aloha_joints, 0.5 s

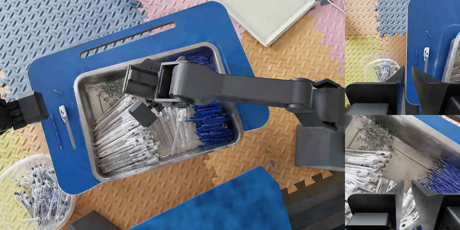R joints -3 141 128 -59 11 32, 322 44 47, 32 15 -94, 41 -91 0, 13. L joints 52 104 88 -67 0 -1, 366 374 119, 14 0 -99, -5 -100 -1, 13. Camera 137 81 761, 16 -7 -98, -38 -92 0
[0.903, 1.807, 1.544, -1.167, -0.008, -0.024, 0.15, -0.050, 2.462, 2.227, -1.032, 0.188, 0.551, 0.15]

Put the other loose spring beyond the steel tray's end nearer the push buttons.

[0.903, 1.807, 1.544, -1.167, -0.008, -0.024, 0.15, -0.058, 2.497, 2.263, -1.032, 0.183, 0.539, 0.16]
